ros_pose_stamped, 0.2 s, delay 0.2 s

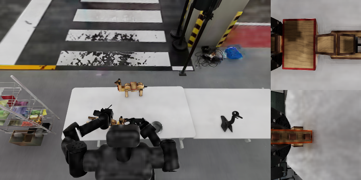R 381 50 67, 17 84 -52, -98 20 0, 31. L 402 162 54, 0 0 -100, 98 -19 0, 31. Camera -94 -38 1429, 53 -4 -85, -4 -100 2
right_pose: {position: {x: 0.3809, y: 0.0498, z: 0.0671}, orientation: {x: -0.553, y: 0.674, z: 0.311, w: 0.378}}
right_gripper: {position: 0.0311}
left_pose: {position: {x: 0.4021, y: 0.1621, z: 0.0536}, orientation: {x: 0.771, y: 0.637, z: -0.001, w: 0.001}}
left_gripper: {position: 0.0313}

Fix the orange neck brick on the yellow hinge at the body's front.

right_pose: {position: {x: 0.3814, y: 0.0543, z: 0.0643}, orientation: {x: -0.553, y: 0.674, z: 0.312, w: 0.378}}
right_gripper: {position: 0.0166}
left_gripper: {position: 0.0164}
